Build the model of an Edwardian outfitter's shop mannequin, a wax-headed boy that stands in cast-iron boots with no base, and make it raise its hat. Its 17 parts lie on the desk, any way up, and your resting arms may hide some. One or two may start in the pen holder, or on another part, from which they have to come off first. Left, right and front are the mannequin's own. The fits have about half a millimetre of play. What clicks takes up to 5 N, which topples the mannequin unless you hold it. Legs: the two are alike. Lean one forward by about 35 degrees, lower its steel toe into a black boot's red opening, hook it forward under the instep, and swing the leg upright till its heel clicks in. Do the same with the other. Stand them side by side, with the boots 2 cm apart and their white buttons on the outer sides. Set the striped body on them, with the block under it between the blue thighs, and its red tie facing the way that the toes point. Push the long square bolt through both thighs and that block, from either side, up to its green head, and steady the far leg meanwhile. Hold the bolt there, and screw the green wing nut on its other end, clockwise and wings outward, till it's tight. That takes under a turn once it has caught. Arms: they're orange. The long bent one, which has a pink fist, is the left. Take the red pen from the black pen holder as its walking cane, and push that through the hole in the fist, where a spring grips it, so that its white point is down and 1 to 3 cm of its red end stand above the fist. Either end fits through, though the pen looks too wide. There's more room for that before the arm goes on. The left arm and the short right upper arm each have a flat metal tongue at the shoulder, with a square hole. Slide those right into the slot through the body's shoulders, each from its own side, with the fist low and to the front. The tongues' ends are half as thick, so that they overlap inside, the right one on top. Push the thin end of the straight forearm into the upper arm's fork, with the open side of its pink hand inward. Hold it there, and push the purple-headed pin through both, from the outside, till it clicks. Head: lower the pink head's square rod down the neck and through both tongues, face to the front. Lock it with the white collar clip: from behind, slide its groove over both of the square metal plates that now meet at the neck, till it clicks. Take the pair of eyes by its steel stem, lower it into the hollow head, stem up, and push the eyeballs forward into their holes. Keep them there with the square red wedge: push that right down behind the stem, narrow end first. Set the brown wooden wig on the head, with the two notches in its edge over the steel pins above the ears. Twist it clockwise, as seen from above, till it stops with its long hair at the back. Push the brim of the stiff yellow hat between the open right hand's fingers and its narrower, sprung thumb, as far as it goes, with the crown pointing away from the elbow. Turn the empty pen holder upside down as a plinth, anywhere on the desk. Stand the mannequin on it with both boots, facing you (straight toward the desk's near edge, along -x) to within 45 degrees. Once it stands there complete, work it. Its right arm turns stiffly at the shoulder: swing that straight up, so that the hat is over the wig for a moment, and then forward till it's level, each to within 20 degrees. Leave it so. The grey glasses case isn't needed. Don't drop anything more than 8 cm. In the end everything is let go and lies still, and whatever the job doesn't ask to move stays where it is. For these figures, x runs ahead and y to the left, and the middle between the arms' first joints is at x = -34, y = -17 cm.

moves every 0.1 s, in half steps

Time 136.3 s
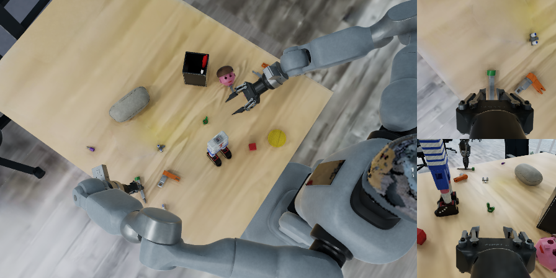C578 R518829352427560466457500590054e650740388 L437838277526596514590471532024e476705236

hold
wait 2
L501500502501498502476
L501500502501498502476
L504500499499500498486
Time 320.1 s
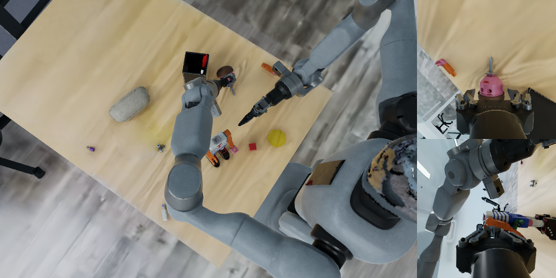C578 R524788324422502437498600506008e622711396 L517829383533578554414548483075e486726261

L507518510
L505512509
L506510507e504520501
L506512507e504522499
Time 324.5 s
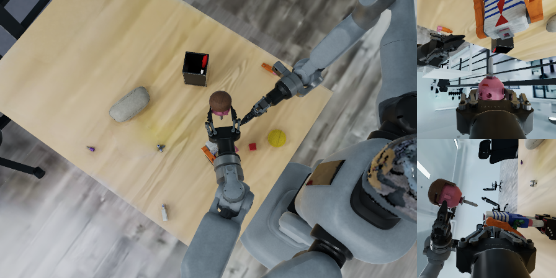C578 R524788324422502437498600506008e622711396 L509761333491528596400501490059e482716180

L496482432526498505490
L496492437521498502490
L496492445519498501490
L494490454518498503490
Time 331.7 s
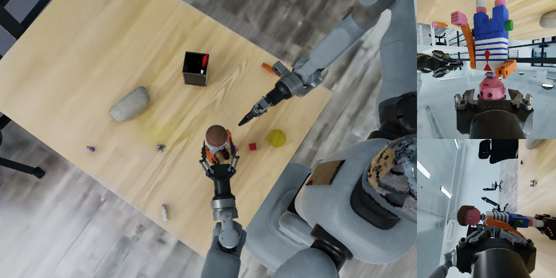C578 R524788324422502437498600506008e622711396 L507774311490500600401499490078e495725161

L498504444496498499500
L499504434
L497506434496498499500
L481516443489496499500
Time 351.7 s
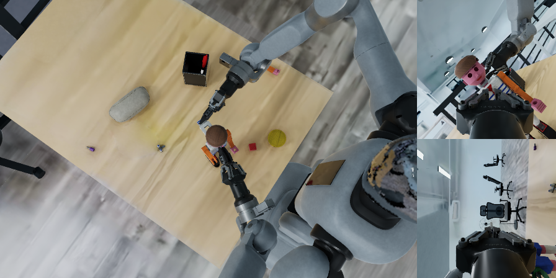C578 R492783323440501420501600500005e592712391 L511787308461501592566570527013e498746167

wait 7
R505500494
R507500489499502502496
R511500486
R511502488
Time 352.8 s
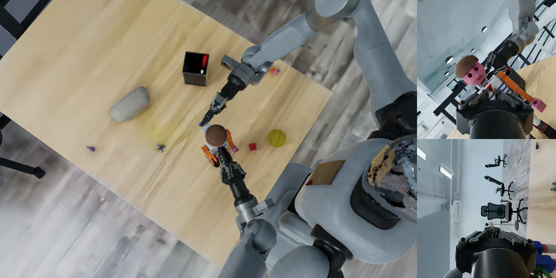C578 R493783321439500421500600500005e592712391 L510788308461501592565571527013e498746167

R508502493
R505500496499500502496
R503500497497500505496
R505504496501500498496
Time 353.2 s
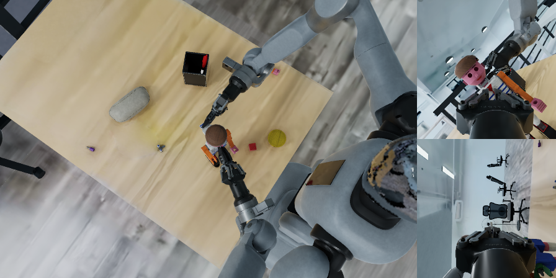C578 R494783320439498421498600499005e593713391 L510788308461501592565571527013e498746167

R504506499506500492496
R506502498503500495496
R507500496496500501496
R505500494
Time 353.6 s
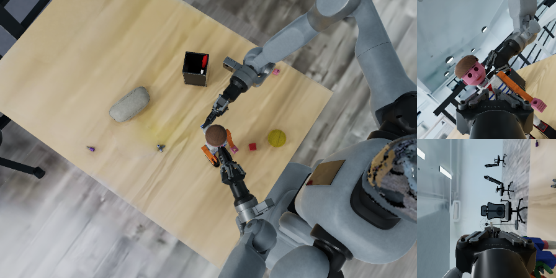C578 R495783319439500421500600499005e593712391 L510788308461501592565571527013e498747167

R503502497
Re511506503
Re511504503
hold
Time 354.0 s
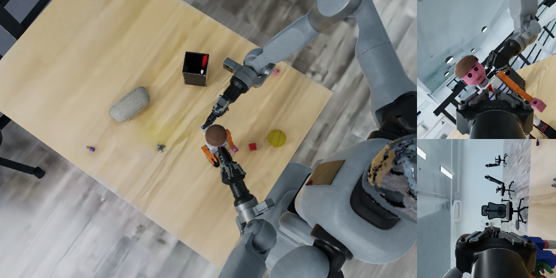C578 R495783319439499421500600499005e594713391 L510788308461501592565571527013e498747167

hold
hold
R506500492
R512500486
R515500481
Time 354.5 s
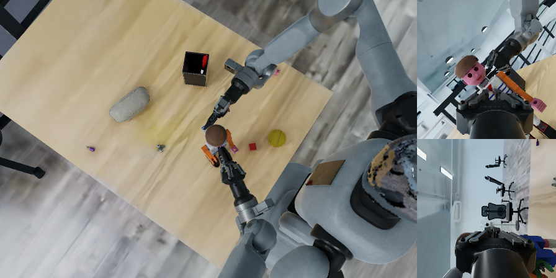C578 R496783318439499421500600499005e595713392 L510788308461501592565571527013e498747167

R515500481
R512500486
R508500491
R507500489
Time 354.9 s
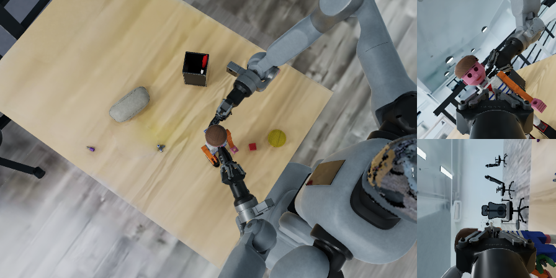C578 R498783315439499421500600499005e596713392 L510788308461501592565571527013e498747167

R509500489
R512500486
R511500488e514504504
R506500492e511504503
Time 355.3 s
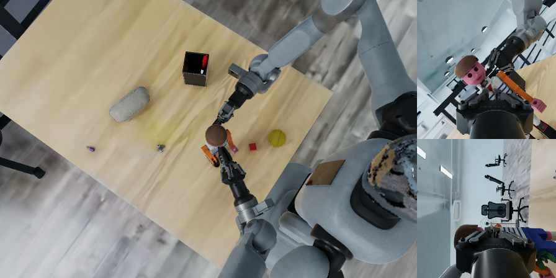C578 R499783314439499421500600499005e597713392 L510788308461501592565571527013e498747167

hold
hold
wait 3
R502500499500500500515
R502500499500500500515
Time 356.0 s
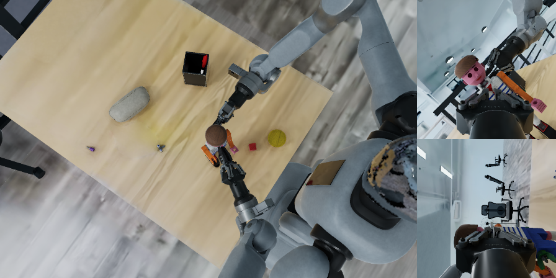C578 R500783313439499421500600499011e597713393 L510788308461501592565571527013e498747167

R502500499500500500512
hold
hold
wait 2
R511500516 L506500484
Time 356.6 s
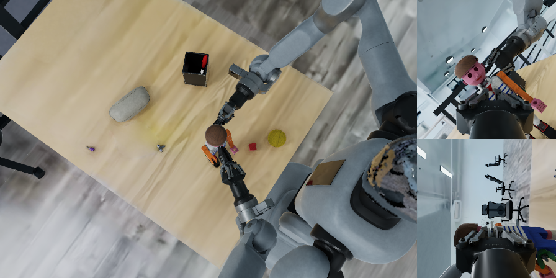C578 R500783313439499421500600499018e598713393 L510787307461501592565571527013e498745166

R521502529 L514500469
R530504545509502503500 L514496456496504487500
R537508554519500509500 L509486453494510475500
R531508547527500513500 L499470461493510471500
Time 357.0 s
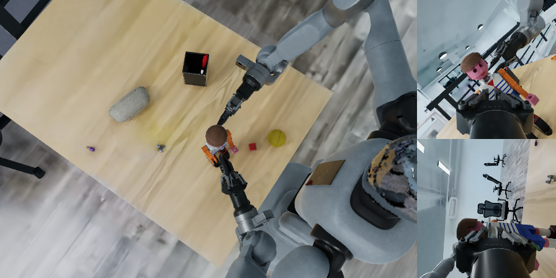C578 R507784322439504420495600509018e605710394 L511787299465509593574564522013e501734158

R522510537532500515500 L495466468493510469500
R519510530534498517500 L492460473495512468500
R520512532534498517500 L489464472493512469500
R520514532532496517500 L486472469493512471500
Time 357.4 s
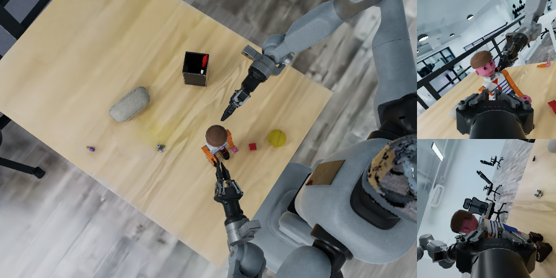C578 R511787328440516422483593533018e611704395 L510782292477522595589544512013e510713147

R520514532532494517500 L486478467493512471500
R518514532534494515500 L483494463491510471500
R518512532534494515500 L480504462491510471500
R519512530534492517500e532484501 L478516463491510469500
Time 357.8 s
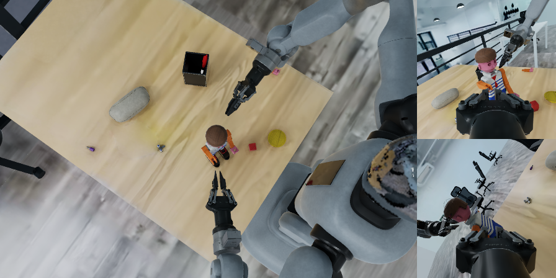C578 R515791334441529424470579553018e616700395 L508781285492532594598522501013e520700142

R519514530532490517500e531488499 L477520465491510471500e508476500
R517512530532490515500 L477524465491510471500e497486505
R516512531534490515500 L478528463491510469500
R519512530532488515500 L480520477493506483500
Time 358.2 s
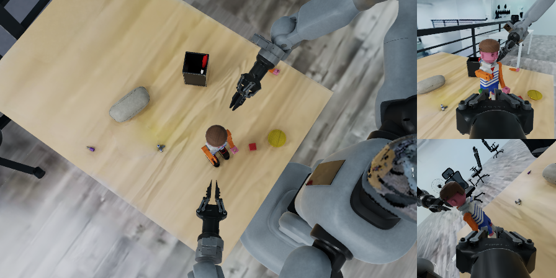C578 R519794340444540428457560567018e621696394 L505785279506537593600501493013e521698142

R519512530531486514500 L487510491
R520514532531486514500
R517512530532486515500
R519514530531484514500
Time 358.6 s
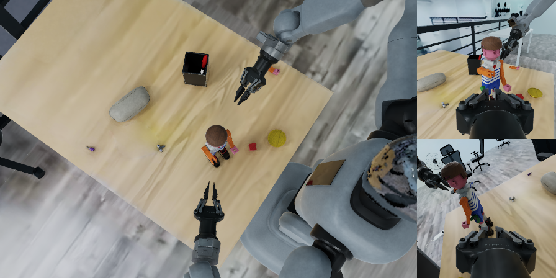C578 R524798347447551433444538573018e623693393 L504786278507538592600500493013e520698142

R519512530531482512500
R519512530531482512500e518488497
R519514530531480512500e518490497
R519512528529480512500
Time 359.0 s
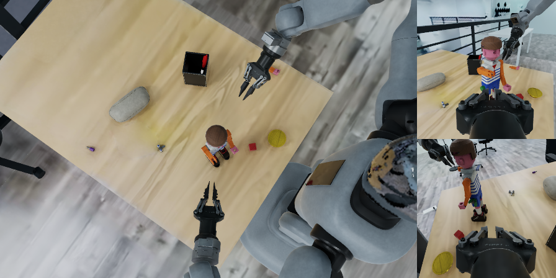C578 R528801353451562438431516570018e626690393 L504786278507538592600500493013e520698142

R517510528529480512500
R519512530528478510500
R519512530528478510500
R519514530530478510500
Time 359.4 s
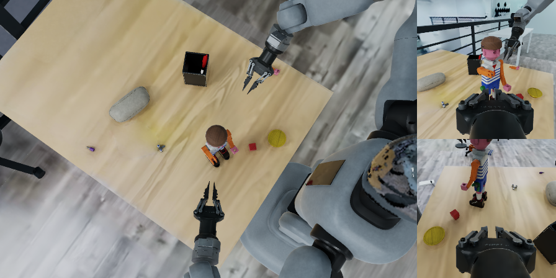C578 R532804360455571445420495560018e627686391 L504786278507538592600500493013e520698142

R521514527528476508500
R520514525527474506500
R519514530527474506500
R519512528527474506500
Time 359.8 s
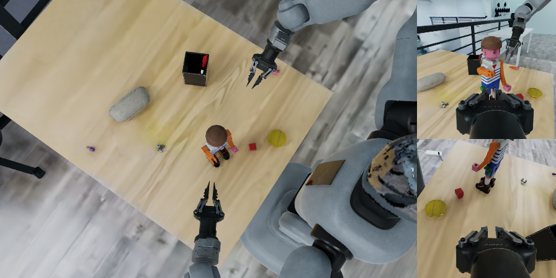C578 R536807366461579453411480541018e627683390 L504786278507538592600500493013e520698142

R521514527526474505500
R520514525525472505500e504496499
R519514528525470505500e504500499
R517512528522472504500
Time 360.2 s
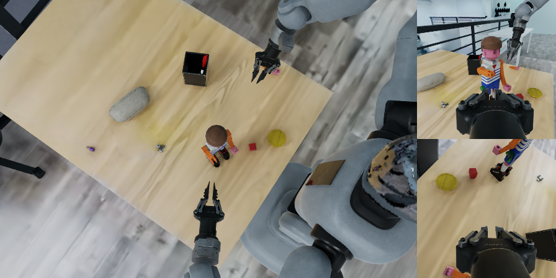C578 R541811372467586461406472517018e627682390 L504786278507538592600500493013e520698142

R516510526522472504500
R519512528524470503500
R521514527523470501500
R520514525521468500500
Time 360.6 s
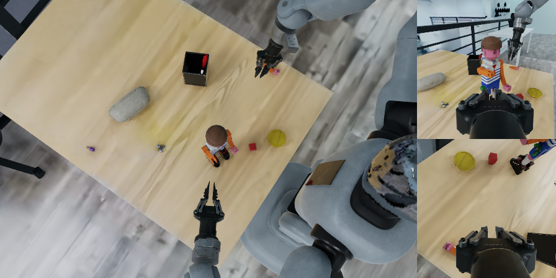C578 R545814378473591470405469490018e627681389 L504786278507538592600500493013e520698142

R520514525520468498500
R521514529520468498500e501504502
R521514529520468498500e503506503
R518514526518470499500
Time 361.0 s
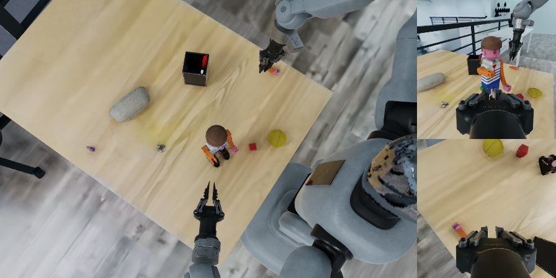C578 R549817385481596479411474463018e626681389 L504786278507538592600500493013e520698142

R518514524518468497500
R520514525517466495500
R520514525517466495500
R518516526517468493500
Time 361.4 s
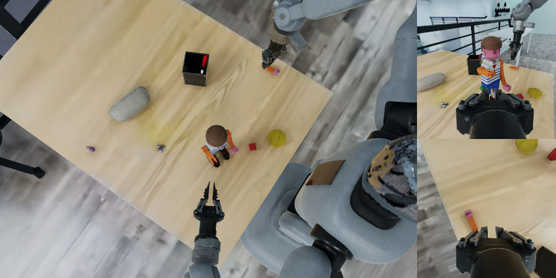C578 R553820391488599488422483440018e624680389 L504786278507538592600500493013e520698142

R520516525517466493500
R520514525515466493500
R519512521512470492500
R512510513508480493500e467484493
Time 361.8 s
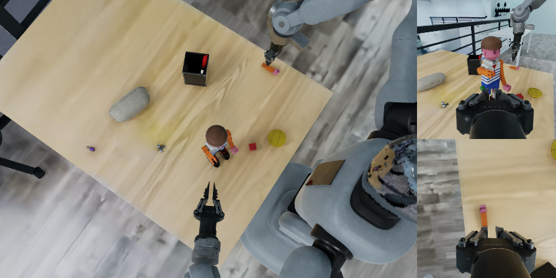C578 R557822395494600496437493423018e621680389 L504786278507538592600500493013e520698142

R509512508505488496500e462484493
R510514512505490496500
R507514510503492497500
R504514507503494497500
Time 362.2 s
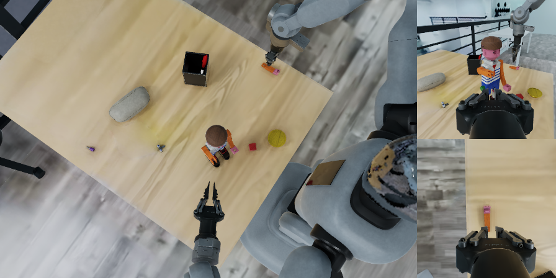C578 R558825396496600498442496418018e616679388 L504786278507538592600500493013e520698142

R504512507503494497500e467492493
R504512507503494497500e464488490
R508512512505494496500
R505508509
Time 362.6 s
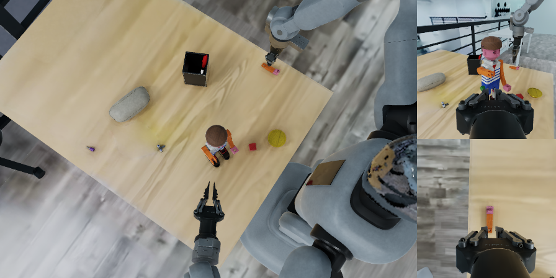C578 R559827397498600500446499416018e611678387 L504786278507538592600500493013e520698142

R503504503
Re486494496
Re486494496
R501500504
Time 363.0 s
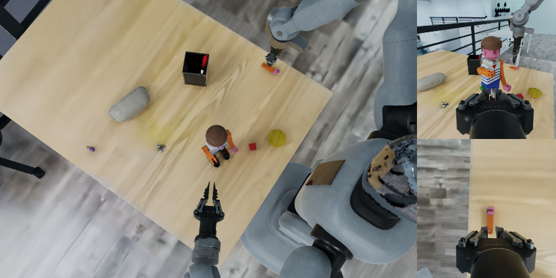C578 R559828397498600500446499416018e610677387 L504786278507538592600500493013e520698142

hold
hold
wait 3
R498516501500500500516
R499530502500500500516
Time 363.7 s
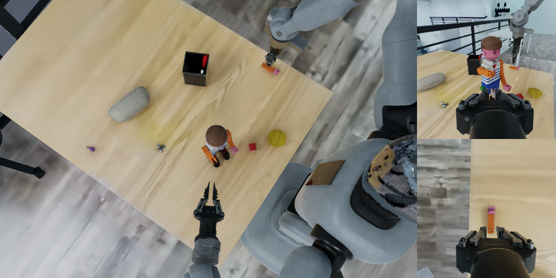C578 R559830398498600501446500416027e609678387 L504786278507538592600500493013e520698142

R502534499500500500511
R499526498
R497514497e478502496
R498512499e477500494
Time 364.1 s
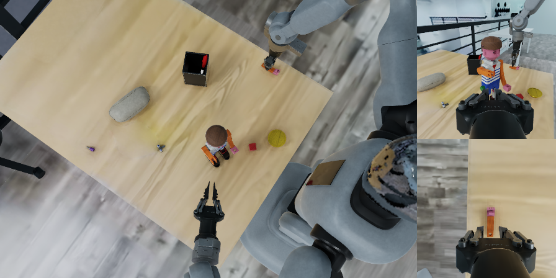C578 R558834398498600501446499416033e605681388 L504786278507538592600500493013e520698142

R501512502
R504516501
R502514499
R500514500
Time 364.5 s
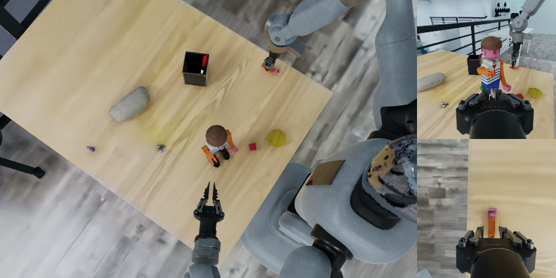C578 R559837398498600501445500416033e603682388 L504786278507538592600500493013e520698142

R500514500
R498508499
R497502497
R496500499e491498497
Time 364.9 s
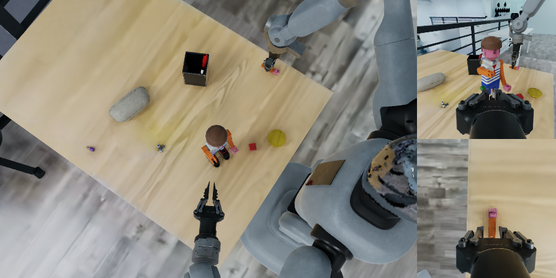C578 R559838398498600501446499416033e603683388 L504786278507538592600500493013e520698142

hold
hold
hold
R502500499500500500467
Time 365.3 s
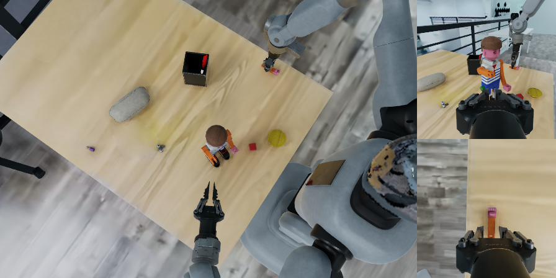C578 R559838398498600501446500416028e602683388 L504786278507538592600500493013e520698142

R502500499500500500467
R501500498500500500477
R499500498500500500486
R499500498500500500486
R499500498500500500486
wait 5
R502482499
